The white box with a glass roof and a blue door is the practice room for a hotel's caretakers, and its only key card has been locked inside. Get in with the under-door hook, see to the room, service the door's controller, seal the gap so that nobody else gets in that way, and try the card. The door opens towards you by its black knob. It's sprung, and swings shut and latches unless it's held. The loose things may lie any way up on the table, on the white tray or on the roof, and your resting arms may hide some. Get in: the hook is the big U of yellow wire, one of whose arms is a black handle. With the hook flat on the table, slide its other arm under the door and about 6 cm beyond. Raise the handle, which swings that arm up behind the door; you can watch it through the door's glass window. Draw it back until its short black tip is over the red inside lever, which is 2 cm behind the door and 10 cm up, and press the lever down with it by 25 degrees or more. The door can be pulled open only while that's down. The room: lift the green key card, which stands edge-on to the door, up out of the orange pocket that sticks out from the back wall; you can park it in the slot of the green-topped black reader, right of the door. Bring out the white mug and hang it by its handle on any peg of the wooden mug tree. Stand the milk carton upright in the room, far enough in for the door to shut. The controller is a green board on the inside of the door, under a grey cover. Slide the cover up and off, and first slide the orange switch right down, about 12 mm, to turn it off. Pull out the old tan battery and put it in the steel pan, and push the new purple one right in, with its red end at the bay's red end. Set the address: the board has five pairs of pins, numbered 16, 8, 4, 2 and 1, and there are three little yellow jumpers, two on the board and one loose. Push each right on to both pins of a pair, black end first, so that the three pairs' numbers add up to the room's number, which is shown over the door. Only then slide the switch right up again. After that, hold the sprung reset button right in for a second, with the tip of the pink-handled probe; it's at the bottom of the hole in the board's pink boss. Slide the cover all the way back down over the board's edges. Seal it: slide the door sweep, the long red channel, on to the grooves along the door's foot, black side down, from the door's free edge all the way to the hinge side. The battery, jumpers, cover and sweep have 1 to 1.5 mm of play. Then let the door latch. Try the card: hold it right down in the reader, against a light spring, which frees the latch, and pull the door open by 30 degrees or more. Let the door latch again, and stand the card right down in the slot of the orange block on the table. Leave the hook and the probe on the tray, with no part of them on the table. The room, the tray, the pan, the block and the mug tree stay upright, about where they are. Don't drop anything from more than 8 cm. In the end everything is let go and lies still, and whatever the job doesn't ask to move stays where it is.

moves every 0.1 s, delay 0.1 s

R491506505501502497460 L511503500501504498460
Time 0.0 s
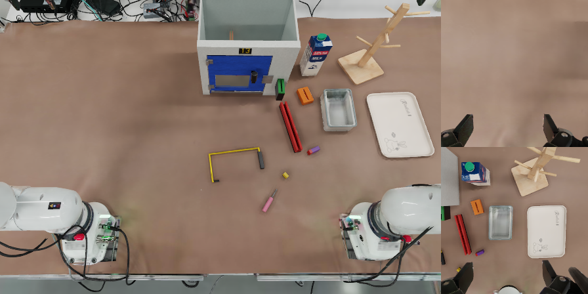C569 R638629400503600496600497506084e634591289 L371635405498600501600502508085e371592288

R482512510503504494460 L523506499502507495460
R465524520505507487460 L546512498504515490462
R453534527507509482470 L564516496506520486479
R445542526508509481486 L579519492508525483495
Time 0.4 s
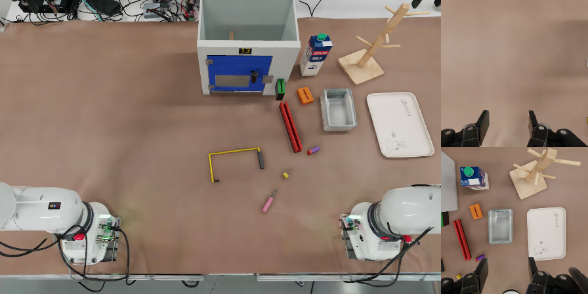C569 R630633404511599499599489500044e632592290 L381638407505600503600495497045e372592288

R444545522509508482494 L585520487509527482500
R445549513510506486500 L590521483511529480500
R446552505511505488500 L592522481511530480500
R442558493512502491500 L590524480512530480500
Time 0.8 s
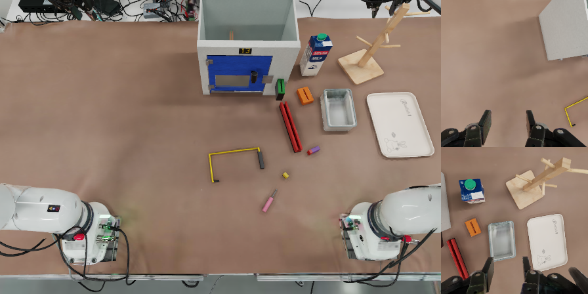C569 R612646410525597504597475493038e629592292 L404644406523597506594479472045e373591285

R438563484512500493500 L588526479513529480500
R439565475512498496500 L583528479514526481500
R443563468512496497500 L577529477515523481500
R451559463511496499500 L569531474516520483500
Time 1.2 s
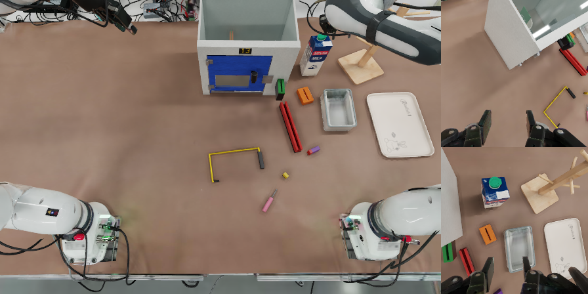C569 R590666407529595513595472491038e626592291 L432653403545589507576466444045e374591282

R456555459510496500500 L563532472517518484500
R461552455508496501500 L554536469518515486500
R464551452507495502500 L548540466519513487500
R467551448506495503500 L534547464519510491500
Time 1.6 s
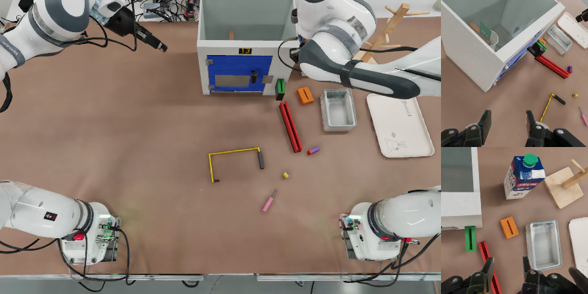C569 R573686395527594520596474494038e624592288 L453665398561579509557465426045e374591280

R469550445505495504500 L522552463519508494500
R472550440504495506500 L505555464518505499500
R474549437503495507500 L494556465518503502500
R476548434501495508500 L484552468516501504500
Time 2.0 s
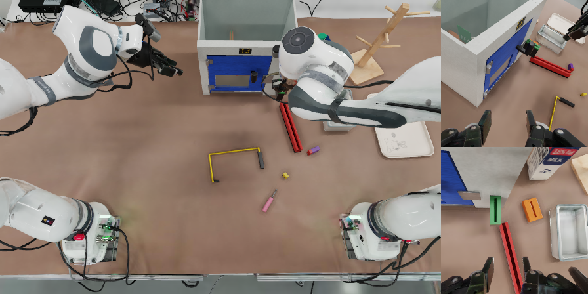C569 R560703379520595523598479500038e622592284 L461683390566573517549475416045e375591279

R477548431500496509500 L479548469515499505500
R476548430499496509500 L479538474512499505500
R475548430499497510500 L481529478510499505500
R474548432498497510500 L486520483508500504500
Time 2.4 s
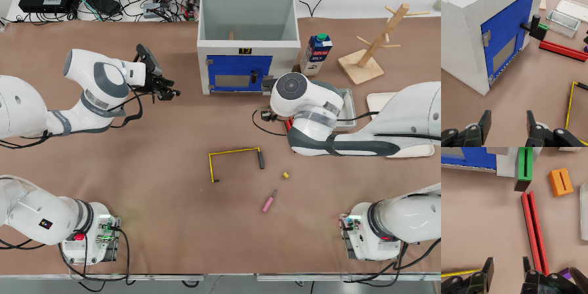C569 R549722357510597523599488507038e621592282 L456702382561574528551490414045e375591278

R473549434498497509500 L489516487508500503500
R476546446498497508500 L492512489507500502500
R479544457498497507500 L494510491505500502500
R484538472498498505500 L496508493504500502500
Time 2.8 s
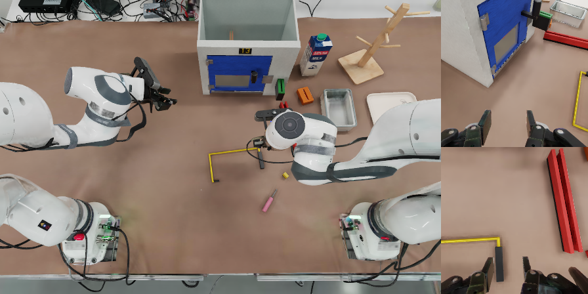C569 R542733340502597522599495511038e618592283 L453707379560573532551496414045e376591278

R488533483498499504500 L497507494503500502500
R491527491498500503500 L499506496503500501500
R492522497 L500506496
R493517503 L500504497
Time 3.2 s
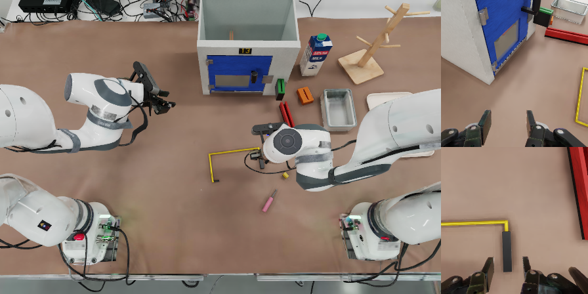C569 R540744333499598520599499513038e614595292 L451709378559573534552498414045e376591278

R493514505 L501503497
R493513505 L501502498
R493512504 L501501498
R493509504 L501501498
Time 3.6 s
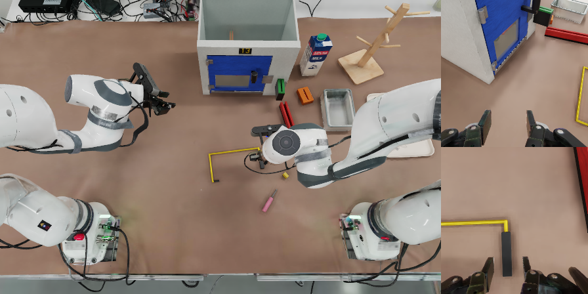C569 R540748334498598520599499513038e613596297 L451709377559573534552498414045e376591278

R493507503 L501501498
R494504503 L501501498
R494502503 L501501498
R495501503 L501501498
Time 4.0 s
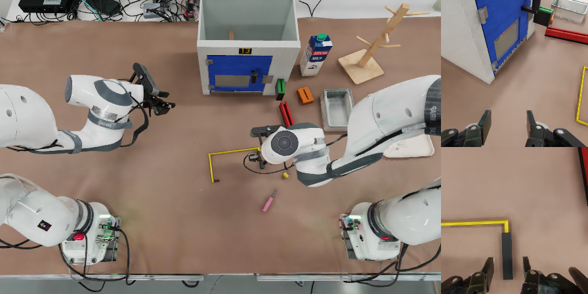C569 R539750334499598519599499513038e611598300 L451709377559573535552499414045e376591278

R495500503 L501501499
R495500503
R495500502
R495500502
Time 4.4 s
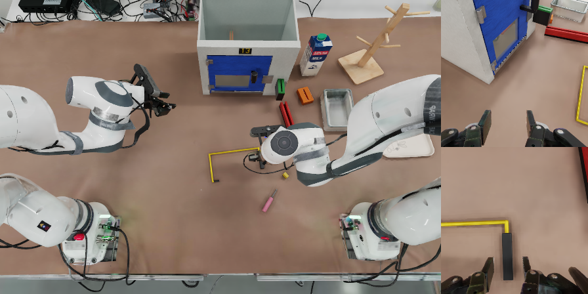C569 R539750335499598519599499513038e611598300 L451710377559573535551500414045e376591278

R495500502
R496500503
R496500503
R496500502
R497500502
R497500501
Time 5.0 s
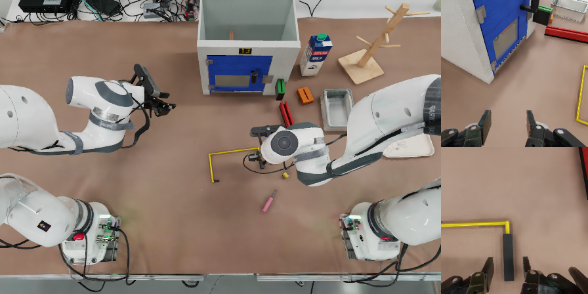C569 R539750335498598520599500512038e611598300 L451710377558573535551500414045e376591278

R497500501
R497501501
R497501501
R497500502
R497500502
R497500502
R497500502
R497500501
R498501501
R498501501
R498501501
R498500501
R498500501
R498500501
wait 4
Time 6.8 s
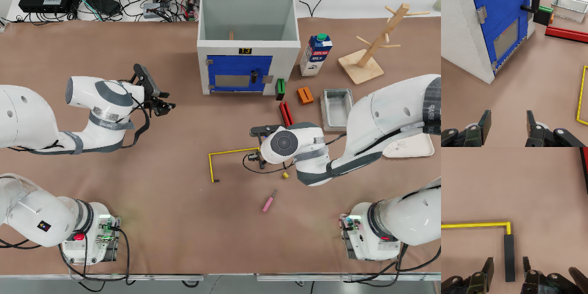C569 R539750335498598520599500512038e611598300 L451710377559573535552500414045e376591278

hold
hold
hold
hold
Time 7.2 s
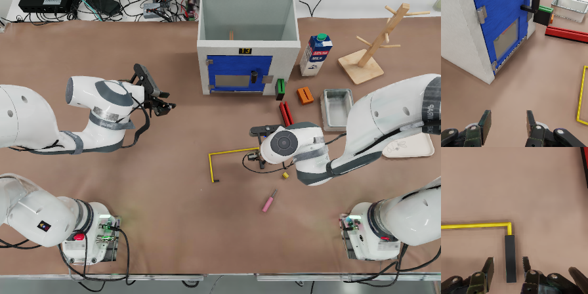C569 R538750335497598520599500512038e611598301 L451710377559573535552500414045e376591278

R500507501501499500500
R501513502
R501519502
R500522502499499500500
R498520503
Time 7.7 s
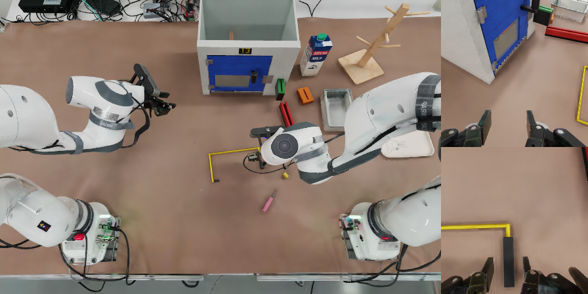C569 R539753336497598522599500513038e610599303 L451710377559573535552500414045e376591278

R497518503
R497514503
R497511502
R497508502
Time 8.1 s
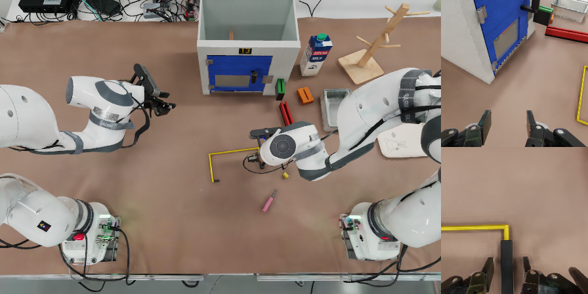C569 R539758337497598521599500514038e607603308 L451710377559573535552500414045e376591278

R498505501
R498503501
R499502500
R499502500
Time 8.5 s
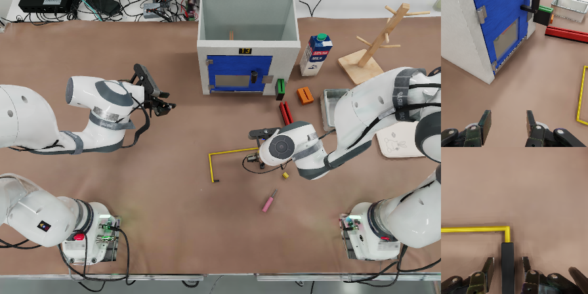C569 R538760337497598521599500514038e606604309 L451710377559573535551500414045e376591278

R500502499
R500502499
R500502499
R500502499
R500502499
R500502499
R500502499
R500502499
R500502499
R500502499
R500502499499500500462
R500502499499500500462
R500502499499500500463
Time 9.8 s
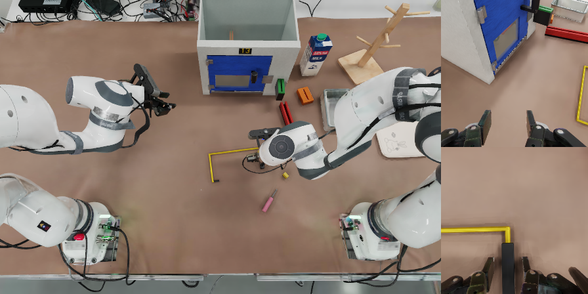C569 R538760338497598522599500514029e606604309 L451710377559573535551500414045e376591278

R501504498499500500479
R501504498499500500484
R501504498499500500484
R501504498499500499484
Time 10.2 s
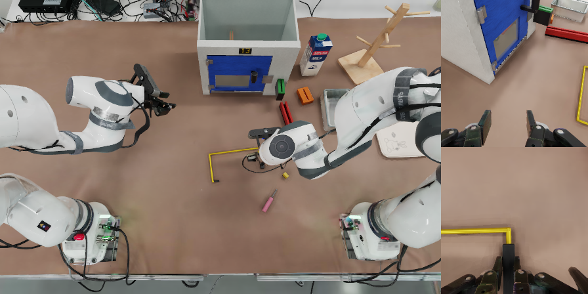C569 R538759338496598522599501514016e606604309 L451710377559573535551500414045e376591278

R501504498
R501504498
R501504498
R501504498
R501494498
R501483498
R496471499498501500490
R491459501498502501490
R469460513496507506490
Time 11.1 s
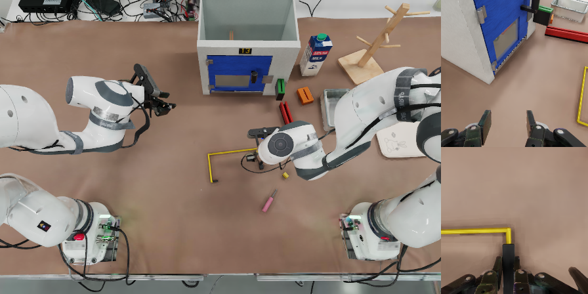C569 R536758337496598518599502513016e606603309 L451710377559573535551500414045e376591278

R450467523494512510490
R435480527492517513490
R425492526489519514490
R428500513488525514490
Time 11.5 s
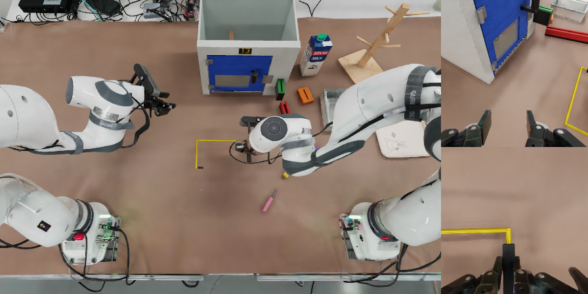C569 R522749343488598515599513500016e607603309 L451710377559573535551500414045e376591278

R432503501487530513490
R447499482489537510490
R460492470492543507490
R478483456495549503490
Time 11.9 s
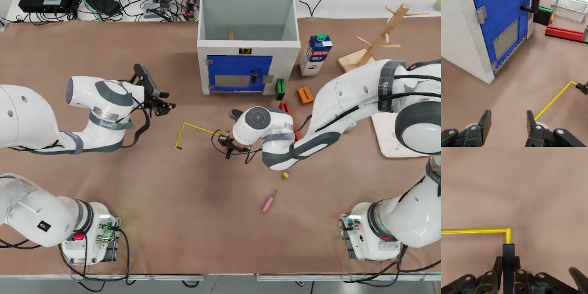C569 R504752344479597510592523468016e600610315 L451710377559573535551500414045e376591278

R492475446497552501490
R504471448498551498490
R515468455499549495490
R522470471499541494490
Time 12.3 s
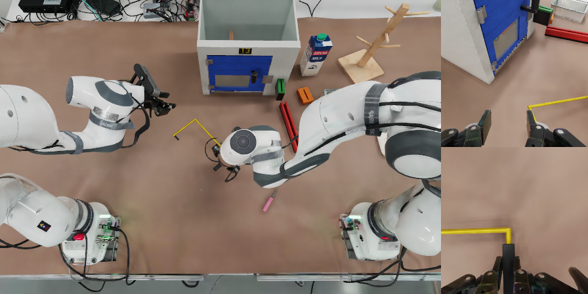C569 R498751329484598515564522426016e592610305 L451710377559573535551500414045e376591278

R524473483499534494490
R522479494498527495490e510484472
R520483499498522495490e507488474
R517486505497521494490
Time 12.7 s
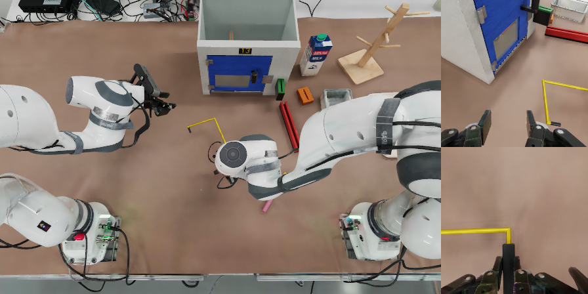C569 R501748323494598517537518409016e592606297 L451710377559573535551500414045e376591278

R513486506496520494490
R509486517495521493490
R507489528494522492490e492505497
R504494542493519491490e485513505
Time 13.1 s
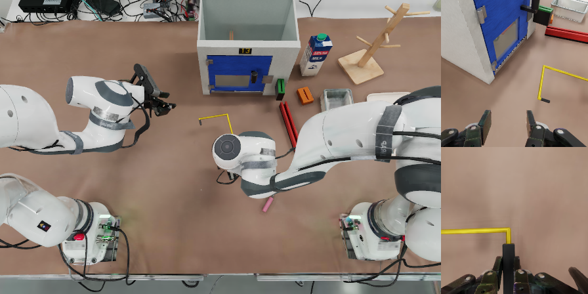C569 R505746329505599515518514403016e589607295 L451710377559573535551500414045e376591278

R500500551492516491490
R496504548491510492490
R494505544490507493490
R494505537490506494490e477527516
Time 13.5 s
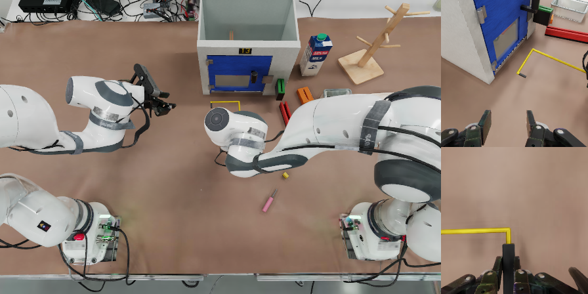C569 R507747345514598511505511401016e585611297 L451710377559573535551500414045e376591278

R494503533490505495490e479526514
R493504523491504496490
R492506512492502497490
R492509502493501499490
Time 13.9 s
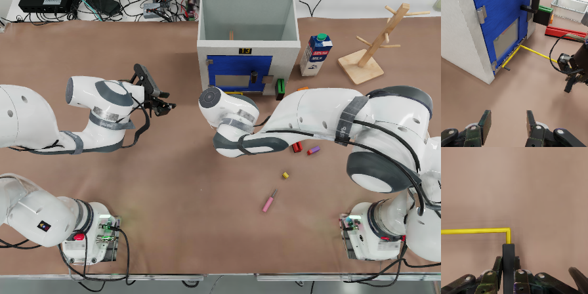C569 R508751358521598506499506400016e579619302 L451710377559573535551500414045e376591278

R493511496493500500490
R494509493493500500490e490511497
R495507492493500501490e491508495
R495500492494499501490
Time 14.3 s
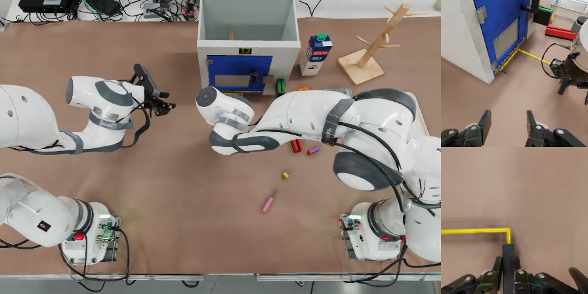C569 R507756360523597504498505400016e576624304 L451710377559573535551500414045e376591278

R494496490495499501490
R493492488495499502490
R494491489494499502490
R495491489494500502490
